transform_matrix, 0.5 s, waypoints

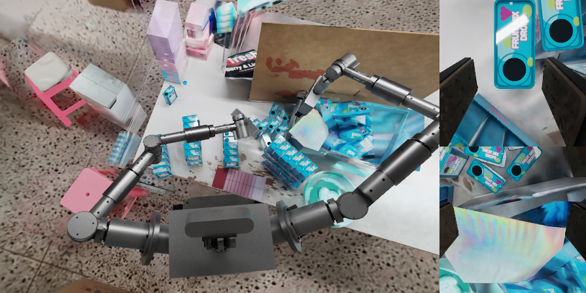R 479 -427 287, 3 5 -100, 80 -60 0, 78. L 473 -197 124, 23 -29 -93, -79 -62 0, 47. Camera -4 -3 1340, 29 -2 -96, -8 -100 0
right matrix: 0.595 0.803 0.034 0.479 0.801 -0.596 0.049 -0.427 0.060 -0.002 -0.998 0.287; gripper: 0.078
left matrix: 0.572 -0.787 0.232 0.473 -0.730 -0.618 -0.293 -0.197 0.374 -0.002 -0.928 0.124; gripper: 0.047

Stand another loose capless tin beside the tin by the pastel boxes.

right matrix: 0.594 0.803 0.040 0.482 0.802 -0.595 0.048 -0.428 0.062 0.004 -0.998 0.289
left matrix: 0.573 -0.786 0.232 0.470 -0.730 -0.618 -0.293 -0.200 0.374 -0.001 -0.928 0.118; gripper: 0.046
